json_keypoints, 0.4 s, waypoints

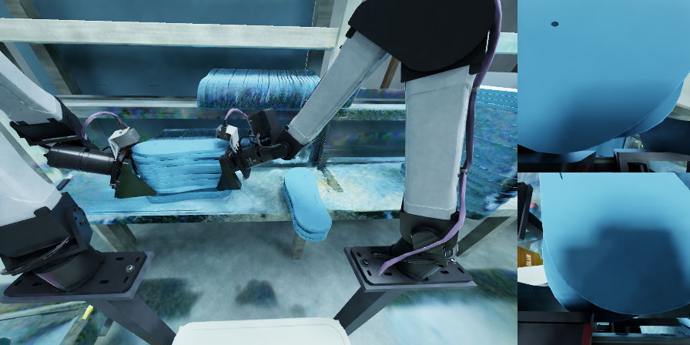R 258 85 49, 11 90 -42, 99 -13 -2, 82. L 235 287 53, 32 -84 -45, -93 -36 0, 87. Camera -157 -4 351, 83 -4 -56, -3 -100 2
{"right": {"points": [244.8, -22.5, 99.5, 207.7, 92.1, 49.5, 308.7, 78.6, 47.6]}, "left": {"points": [196.6, 387.4, 107.2, 184.7, 268.1, 53.4, 284.7, 306.1, 53.3]}}

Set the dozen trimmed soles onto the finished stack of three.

{"right": {"points": [250.9, -22.8, 108.1, 222.5, 96.6, 61.3, 327.1, 74.1, 62.7]}, "left": {"points": [179.0, 391.6, 128.5, 159.4, 275.0, 71.2, 259.9, 311.0, 63.5]}}
